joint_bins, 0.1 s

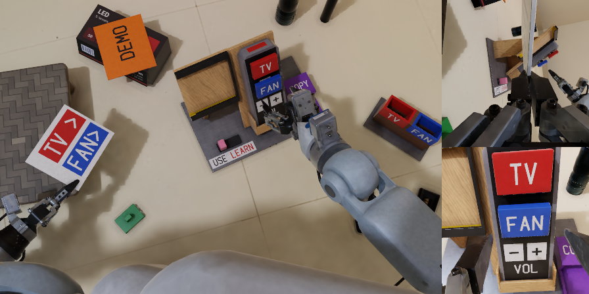R joints -46 54 -27 97 41 -21 12, 491 -8 192, 65 49 -59, 60 -80 0, 72. L joints 95 -24 19 -72 -133 -12 74, 209 383 184, 86 -48 -20, 6 -29 96, 3. Camera 101 41 1190, 24 5 -97, 20 -98 0

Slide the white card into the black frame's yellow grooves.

128 128 128 128 128 128 128 181 112 124 129 139 152 122 127 0
